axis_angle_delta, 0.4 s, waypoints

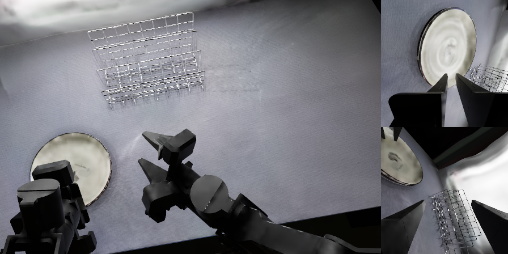R 353 36 137, 82 56 -15, 37 -30 88, 74. L 320 195 82, 63 -5 -78, 78 0 63, 14. Camera 150 -4 757, 34 -8 -94, -24 -97 0

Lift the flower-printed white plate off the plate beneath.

right position: -1.7 1.2 -0.3; rotation: 0.81 -0.31 0.50 4.3; gripper: 7.4
left position: -1.9 0.8 -0.6; rotation: 0.74 -0.07 0.67 0.8; gripper: 1.5
